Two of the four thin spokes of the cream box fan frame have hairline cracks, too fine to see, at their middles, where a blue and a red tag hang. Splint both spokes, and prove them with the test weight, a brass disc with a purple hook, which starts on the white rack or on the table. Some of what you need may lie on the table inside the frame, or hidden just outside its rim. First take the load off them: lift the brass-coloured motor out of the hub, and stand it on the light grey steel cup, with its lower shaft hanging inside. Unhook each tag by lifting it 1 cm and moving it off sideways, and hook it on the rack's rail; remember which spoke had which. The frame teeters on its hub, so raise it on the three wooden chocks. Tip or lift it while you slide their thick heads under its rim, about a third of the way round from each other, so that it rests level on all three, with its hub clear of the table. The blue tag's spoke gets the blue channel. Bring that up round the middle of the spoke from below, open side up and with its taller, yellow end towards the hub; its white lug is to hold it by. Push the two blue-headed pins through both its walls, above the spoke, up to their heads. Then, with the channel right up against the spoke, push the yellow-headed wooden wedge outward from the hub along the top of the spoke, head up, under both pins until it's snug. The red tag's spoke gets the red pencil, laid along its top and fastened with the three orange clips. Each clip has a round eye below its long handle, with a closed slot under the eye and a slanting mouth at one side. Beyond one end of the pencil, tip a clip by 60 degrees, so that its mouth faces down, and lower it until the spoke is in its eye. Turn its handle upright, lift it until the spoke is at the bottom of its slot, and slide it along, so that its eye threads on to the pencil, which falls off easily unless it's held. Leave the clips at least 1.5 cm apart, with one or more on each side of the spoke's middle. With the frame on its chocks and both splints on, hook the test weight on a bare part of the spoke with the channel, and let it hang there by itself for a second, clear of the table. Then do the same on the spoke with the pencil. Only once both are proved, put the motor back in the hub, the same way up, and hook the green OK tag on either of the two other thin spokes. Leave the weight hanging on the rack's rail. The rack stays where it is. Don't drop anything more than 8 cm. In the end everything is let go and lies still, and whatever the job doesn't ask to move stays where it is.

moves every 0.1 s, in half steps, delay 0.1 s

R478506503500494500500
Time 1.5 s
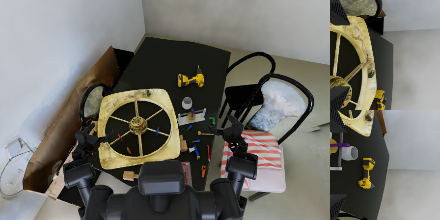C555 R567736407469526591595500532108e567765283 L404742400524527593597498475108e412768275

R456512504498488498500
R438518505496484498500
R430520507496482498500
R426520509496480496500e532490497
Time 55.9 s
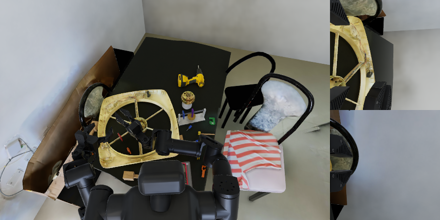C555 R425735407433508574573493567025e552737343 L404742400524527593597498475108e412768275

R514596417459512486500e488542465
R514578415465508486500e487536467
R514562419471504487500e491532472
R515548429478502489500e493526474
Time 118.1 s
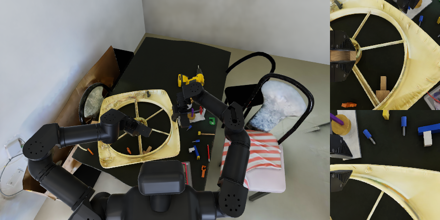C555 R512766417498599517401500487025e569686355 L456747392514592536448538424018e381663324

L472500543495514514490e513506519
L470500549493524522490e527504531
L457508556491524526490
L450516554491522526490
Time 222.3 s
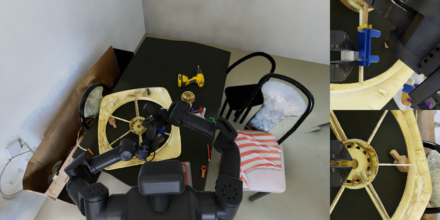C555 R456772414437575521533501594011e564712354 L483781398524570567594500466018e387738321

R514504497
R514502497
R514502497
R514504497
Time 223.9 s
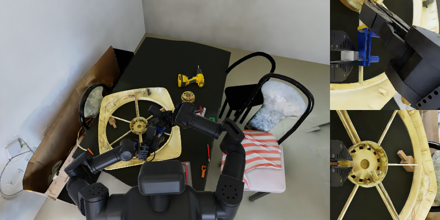C555 R463772411438576521533501594011e571712352 L483781398524570567594500466018e387738321

hold
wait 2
R502500500 L496500502
R504500498 L492500504
R506500498 L490500504
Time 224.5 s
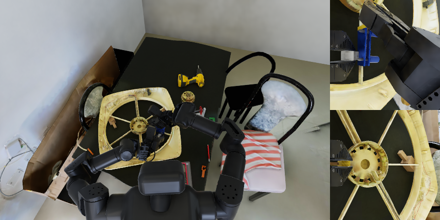C555 R463773411438576521534501594011e571712352 L483781398524570567594500466018e387738321

R508500498 L486500505
R508500498 L482500507
R510500498 L480500509
R510500500 L482500509
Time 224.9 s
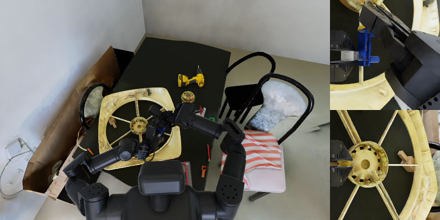C555 R463772411438576521533501594011e572712352 L483781397526570566594498465018e386737320

R508500500 L481500511
R506500502 L486500509
R506500502 L490500508
R504500504 L494500508
R502500504 L498500506
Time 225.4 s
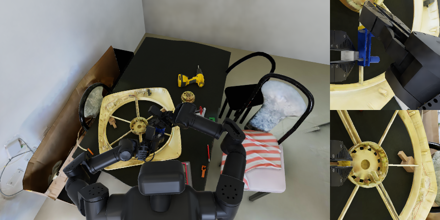C555 R464772411438576521533501594010e572712352 L483781397525571566594499465018e386737320

L498500504
L496500504
L496500504
L498500504
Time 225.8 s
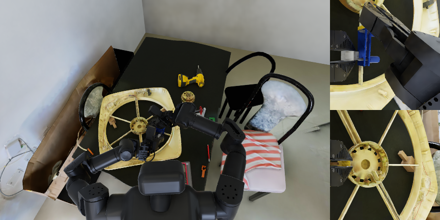C555 R464773411438576521533501594010e572712352 L483781397524570567594499466018e387738321

L498500504
L498500504
hold
hold
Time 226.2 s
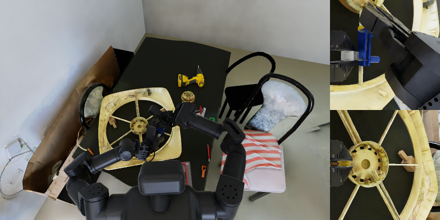C555 R464773411439576521534501594011e572712352 L483781398524570567594500466018e386738321

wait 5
R502500498 L492500504
L488500503
R504500498 L484500505
R506500498 L482500507
R506500500 L478500509
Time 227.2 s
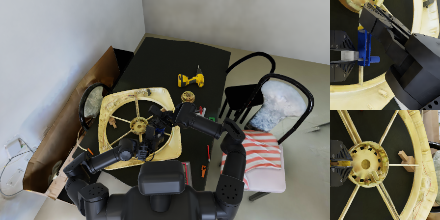C555 R464773411438576521533501594011e572712352 L483781397526570566594498465018e386737320

R508500500 L475500511
R508500500 L475500513
R508500502 L477500513
R506500502 L481500511
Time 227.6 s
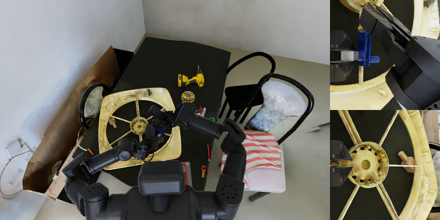C555 R464773411438576521533501594010e572712351 L483781397527571565593498464018e385737320

R504500504 L488500509
R504500504 L488500509
R502500504 L492500508
R500500504 L498500506
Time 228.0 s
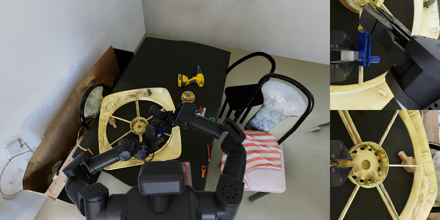C555 R464773411438576521533501594010e572712351 L483781397526571566594499465018e386737320

L498500504
L498500504
hold
hold
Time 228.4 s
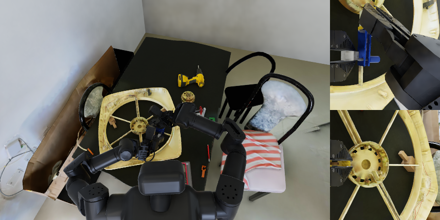C555 R464773411438576521533501594010e572712352 L483781398525570567594499466018e386737321

hold
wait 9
R500500500500500500520 L498500500500500500514
R500500500500500500520 L498500500500500500510
R500500500500500500517 L498500500500500500508
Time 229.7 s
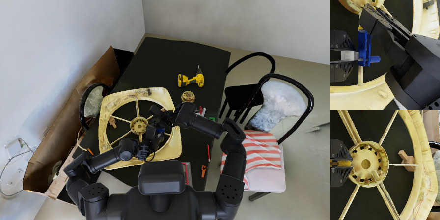C555 R464772411438576521534501594022e572711352 L482781398523570567594500467025e386737321

R500502498500500500508 L504498496
L506498496
L506498496
L504498496
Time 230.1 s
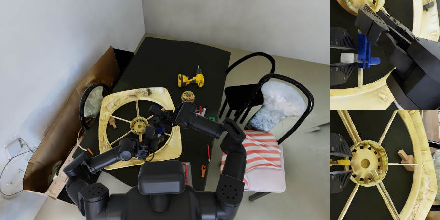C555 R464772412439576521534501594029e572711352 L482781398523570567594500467026e386737320

L504498496
L504500496
L504500498
R500502500 L504500498
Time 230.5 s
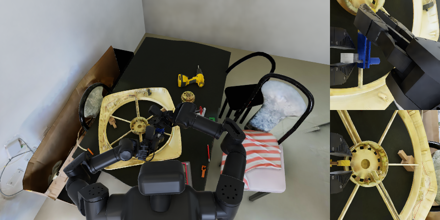C555 R464772411438576521534501594029e572711352 L482781398524570567594500467026e386737321

L504500496
L504500496
L504500496
L504500498
L504500498
L504500498
L504500498
L504500498
L504500498
hold
R500500502
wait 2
R508488496
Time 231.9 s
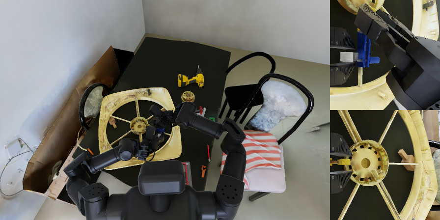C555 R464772412439576521534501594029e573711351 L482781398524570567594500467026e386737321

R516478493
R537464486500504500500
R549456478502510500500
R543462482502508500500 L500500498
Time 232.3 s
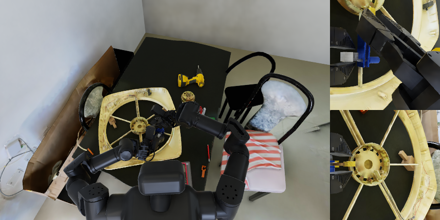C555 R470767409439576524537501593029e578710349 L482781398524570567594500467026e386737321

R545474474500512500500
R555480468500518500500
R562482463500520500500
R537490478500512500500
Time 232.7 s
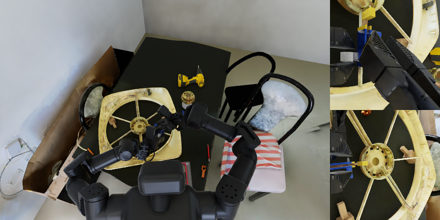C555 R481762403442576531548501588029e587710345 L483781398524570567594500466026e386737321

R537494476500512500500
R553496468500518500500 L500500500
R564496461500520500500
R539498476500512500500
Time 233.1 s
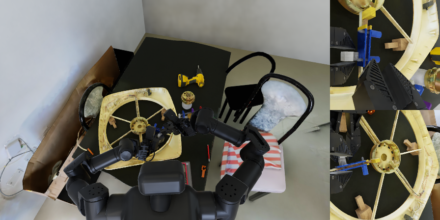C555 R491761398446576537558501582029e596711338 L483781398524570567594500466026e386738321

R539500476500512500500
R553498468500518500500
R566502459500522498500
R539502474500512498500
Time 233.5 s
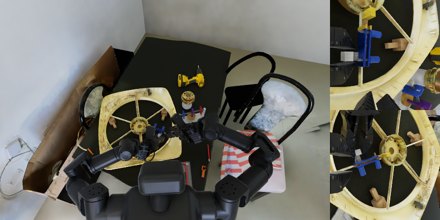C555 R501761392452576544568500574029e604710330 L483781398524570567594500466026e386738321

R537502474500512500500
R551500468500518500500
R564504459498520498500
R539502474500512500500
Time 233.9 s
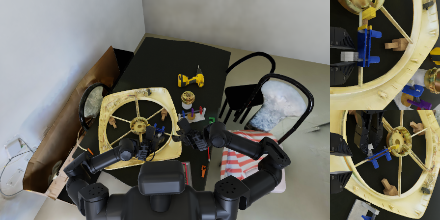C555 R510761386457576549576501566029e611707321 L483781398524570567594500466026e386738321

R539502474500512500500
R554502466500518500500
R566502459500522498500
R539502472498512498500
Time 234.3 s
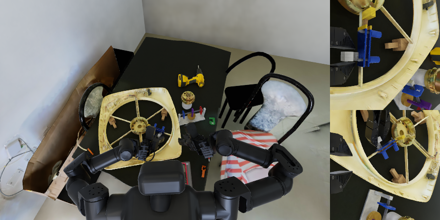C555 R520761381463576554583501556029e617702311 L483781398524570567594500466026e386738321

R537504472498512498500
R553502468500520500500
R566504457500522498500
R541506470498512498500
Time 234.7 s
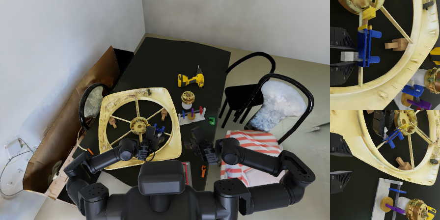C555 R530761375470576558589501545029e622695301 L483781398524570567594500466026e386738321

R539510470498512498500
R552510466500520500500
R564514455498524498500
R539512468496514498500
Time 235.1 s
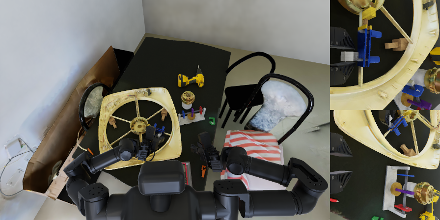C555 R538762370476575561593500536029e624688292 L483781398524570567594500466026e386738321

R537520472496514500500
R547528468500520500500
R558538457498524498500 L502500500
R552550456494524500500
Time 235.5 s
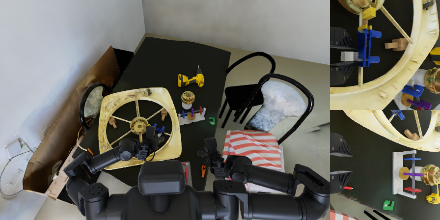C555 R549766364486575565598500521029e624682284 L483781398524570567594500466026e386738321

R546558462494522500500
R540558466496520500500
R525540475496514500500
R517538481496510500500
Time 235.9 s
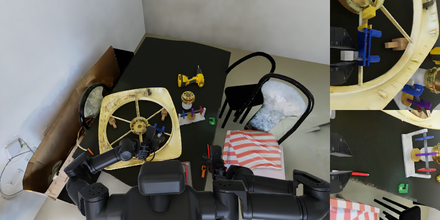C555 R557775359495576565600500507029e624683283 L483781398524570567594500466026e387738321

R515534489498510500500
R515536485498510500500
R511528488498508500500
R509526488498506500500
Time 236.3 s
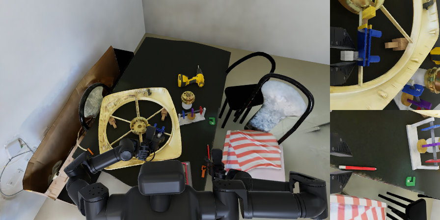C555 R559780358499576565600500502029e624686285 L483781398524570567594500466026e387738321

R506518492500504500500
R506518492498504500500
R506516494498504500500
R506514494498504500500
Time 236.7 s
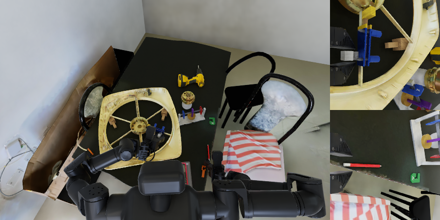C555 R560784356501576565600500498029e624689286 L483781398524570567594500466026e387738321

R506514494498504500500
R504508496
R502504498
hold
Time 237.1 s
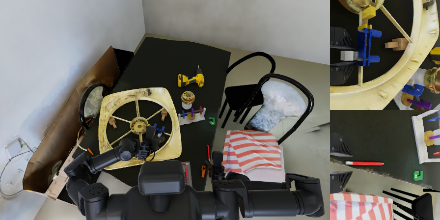C555 R561786356502577564600500496029e624690287 L483781398524570567594500466026e387738321

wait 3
R500500496500502500500 L498500500
R500500494
R498500494
R498500496
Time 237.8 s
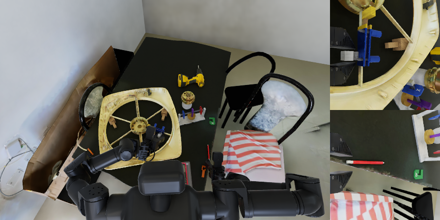C555 R562786355503577564600500495029e624690287 L483781398524570567594500466026e386738321

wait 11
L500498500
hold
hold
L496490492
L495480484
L487464473500506502500
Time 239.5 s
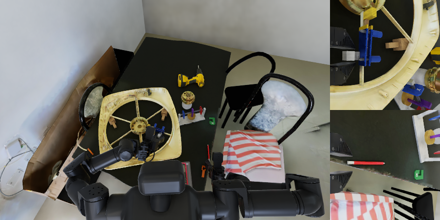C555 R561786355503577564600500496029e624690287 L482779396524571567594500466026e384736320

L480452465500514504500
L473450481502524508500
L474458491500532510500
L468466499499534512500
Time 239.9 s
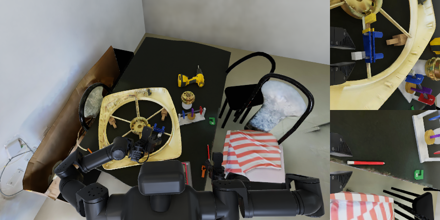C555 R561786355503577564600500496029e624690287 L478772390532573560587503450026e378728319

L466474500501534512500
L462484500499532512500
L462488498499532512500
L462488498499534512500
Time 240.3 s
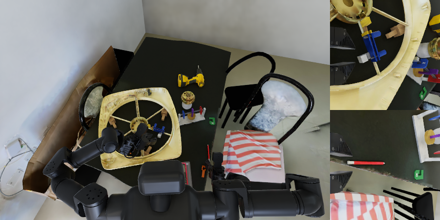C555 R561786355503577564600500496029e624690287 L472769388540577550570509429026e373719319

L464490496497534512500
L464492496499532512500e488480493
L464494492499532512500e488482489
L466496489497534512500
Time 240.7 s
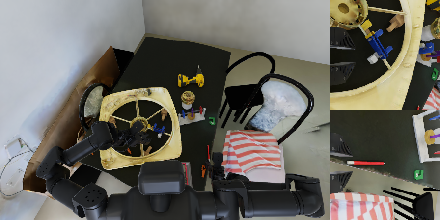C555 R561786355503577564600500496029e624690287 L464767386545581537549513414026e370713317

L466496489497534512500
L466498489497534512500
L466500489497536512500
L464502490495536512500
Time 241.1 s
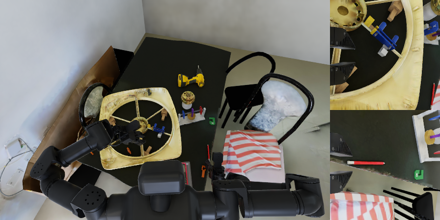C555 R561786355503577564600500496029e624690287 L458766384546586524523514404026e367708315

L462504492495534512500
L464504492497532512500
L464504490497532512500
L464504492497534512500
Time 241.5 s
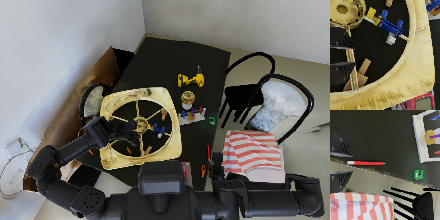C555 R561786355503577564600500496029e624690287 L451767381543590510496513401026e366705315

L462504494498534510500
L464506492496534510500
L464508492495534512500
L466508494497534512500
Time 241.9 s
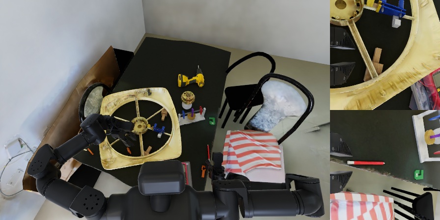C555 R561786355503577564600500496029e624690287 L443768379536593497470509405026e367704316

L466508494497534512500e509512512
L468510495498532510500e511514515
L476512495498528508500
L480510497498520506500
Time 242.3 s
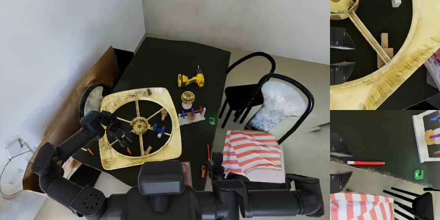C555 R561786355503577564600500496029e624690287 L436769377527596488448504415026e369705318

L488512497498516504500
L488512499500514504500
L490512498500512504500
L490512498498512504500
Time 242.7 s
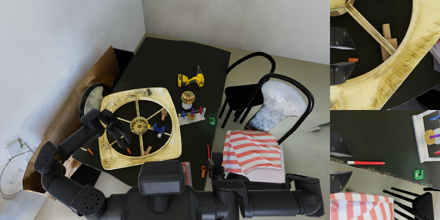C555 R561786355503577564600500496029e624690287 L434771377523596485439502421026e370706320

L490512498498512504500
L492510498500510504500
L496506498500506502500
Le502490504
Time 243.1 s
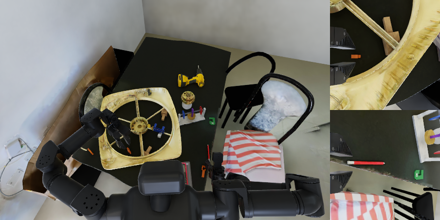C555 R561786355503577564600500496029e624690287 L432773376520597483433500425026e371706321

Le502490504
hold
hold
hold
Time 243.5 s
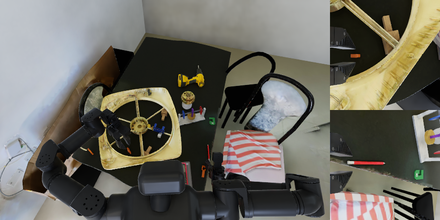C555 R561786355503577564600500495029e624690287 L432773376519597482433500425026e371705321

R500502504
R500504506
R500508508
R499510512
R497510512
R497510512
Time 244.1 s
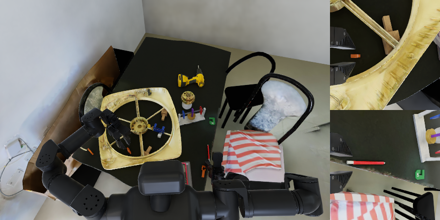C555 R561788356503577564600500495029e624692288 L432773376519597482433500426026e371705322

R499510512
R500508510
R499508512
R497510512
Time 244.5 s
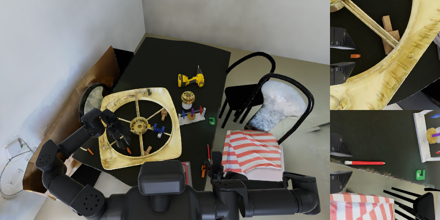C555 R561790358503577564600500495029e624694289 L432773376519597482433500426026e371705322

R497508512
R497510512
R499510512
R500508510
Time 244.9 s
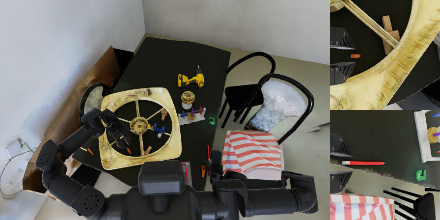C555 R561792360503577564600500495029e624696290 L432773376519597482433500426026e371705322

R497508512
R497510514500502500500
R497510512
R498508508
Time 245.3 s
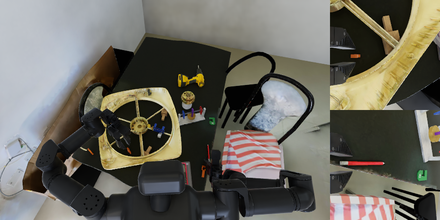C555 R561794361504577564600500494029e623698292 L432773376519597482433500426026e371705322

R500510504
R500512502
R500514500
R500500500
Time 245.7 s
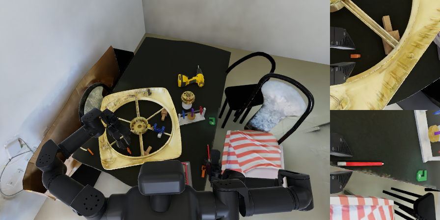C555 R561794362504576565600500494029e623699293 L432773376519597482433500426026e371705322

R500500500500500500500
hold
hold
hold
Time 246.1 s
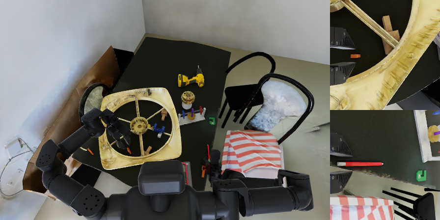C555 R561794362504576565600500494029e623699293 L432773376519597482433500426026e371705322

hold
R500500498498498500470
R502498496498498500470
R506498498498500498478
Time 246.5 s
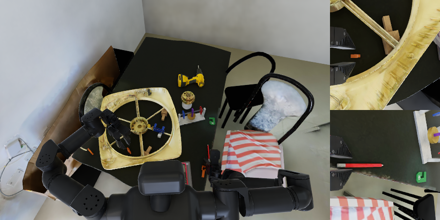C555 R561794362503576565600500495006e623699293 L432773376519597482433500426026e371705322

R498500498498500500494
R498500498498500500494
R500500498500500500494
hold
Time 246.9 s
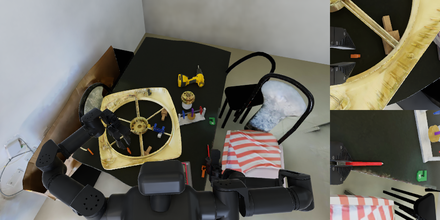C555 R561794362503577564600500495006e623698292 L432773376519597482433500426026e371705322

hold
hold
hold
R500474500 L500506500
R500454500 L502512498
